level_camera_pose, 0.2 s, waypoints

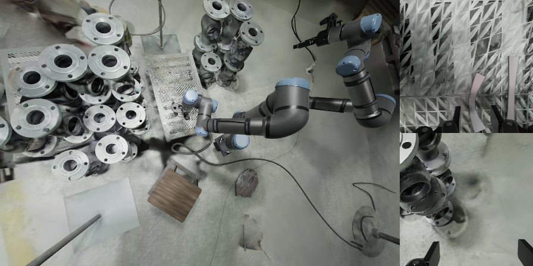R 785 578 701, -23 88 41, 88 1 48, 88. L 98 945 305, 0 100 0, -26 0 97, 38. Camera 1172, 22 96 17, 97 -22 0
R696644425477588541588501548088 L524736326500600500474500597038

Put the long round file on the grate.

L525723313500600500474500597037
